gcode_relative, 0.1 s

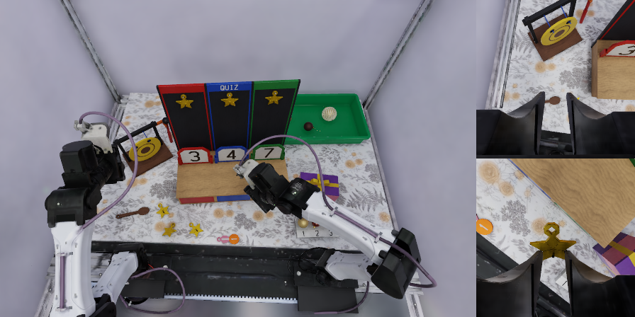R 203 -93 163, 46 30 -83, 73 -66 17, 29. L 226 338 304, 81 12 -58, 14 -99 -1, 28. Camera -148 -20 999, 51 1 -86, 4 -100 1

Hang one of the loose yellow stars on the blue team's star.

T1 G91 G1 X11.1 Y9.2 Z16.0 A2.5 B-3.2 C-3.0 S17.5
T2 G91 G1 X0.0 Y0.0 Z0.0 A0.0 B0.0 C0.0 S28.4
